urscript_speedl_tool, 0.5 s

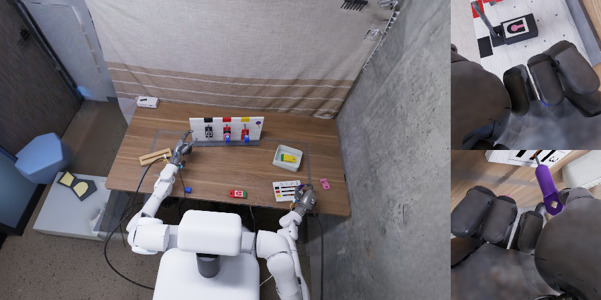R 465 1319 595, -6 48 87, -100 3 -9, 23, tips -21 -148 234, -18 -175 234, -4 -138 138, 19 -142 130, 32 -145 124. L -160 1215 859, 91 -18 38, -27 45 85, 94, tips -62 117 230, -64 226 227, -18 138 131, 4 142 127, 23 145 123. Camera 1394, 1 84 54, 100 -2 0

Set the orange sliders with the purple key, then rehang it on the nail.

speedl(in_tool([-0.030, 0.003, -0.017, 0.00, 0.00, 0.00]), a=5) # right
rq_move(255) # right
set_thumb([0.000, 0.000, 0.000]) # right
set_index([0.000, 0.000, 0.000]) # right
set_middle([0.000, 0.000, 0.000]) # right
set_ring([0.000, 0.000, 0.000]) # right
set_little([0.000, 0.000, 0.000]) # right
speedl(in_tool([0.009, -0.026, 0.036, 0.18, 0.44, 0.54]), a=5) # left
rq_move(138) # left
set_thumb([0.022, 0.049, 0.000]) # left
set_index([0.028, -0.064, 0.009]) # left
set_middle([0.000, 0.000, 0.000]) # left
set_ring([0.000, 0.000, 0.000]) # left
set_little([0.000, 0.000, 0.000]) # left
